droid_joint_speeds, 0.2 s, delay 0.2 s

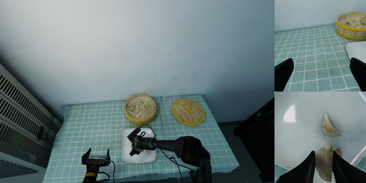R joints 65 112 -77 -15 59 39, 192 30 64, 19 -6 -98, 55 -82 16, 27. L joints -5 -1 0 -8 23 11, 172 272 152, 94 -10 -34, -14 -99 -9, 99. Camera -87 51 953, 65 -4 -75, -10 -99 -3

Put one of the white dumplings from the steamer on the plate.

[0.00, 0.07, 0.15, -0.06, -0.23, 0.08, 0.80, 0.00, 0.00, 0.00, 0.00, 0.00, 0.00, 0.00]
